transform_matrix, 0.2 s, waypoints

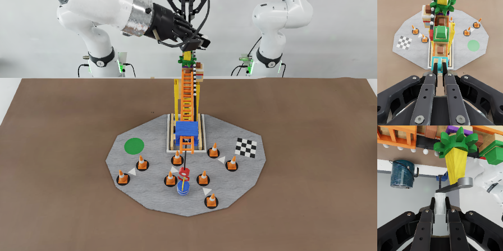R 460 25 452, -21 83 -51, -97 -25 -1, 17. L 308 -13 400, 57 2 -82, 2 -100 -1, 10. Camera 1055 -45 890, -59 4 -81, 3 100 3
right matrix: 0.138 -0.968 -0.210 0.460 -0.491 -0.251 0.834 0.025 -0.860 -0.012 -0.510 0.452; gripper: 0.017
left matrix: 0.820 0.022 0.572 0.308 0.011 -1.000 0.022 -0.013 0.572 -0.012 -0.820 0.400; gripper: 0.010

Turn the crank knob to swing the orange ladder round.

right matrix: 0.116 -0.971 -0.207 0.469 -0.486 -0.237 0.841 0.025 -0.866 0.003 -0.500 0.450; gripper: 0.007
left matrix: 0.820 0.022 0.572 0.308 0.011 -1.000 0.022 -0.013 0.573 -0.011 -0.820 0.401
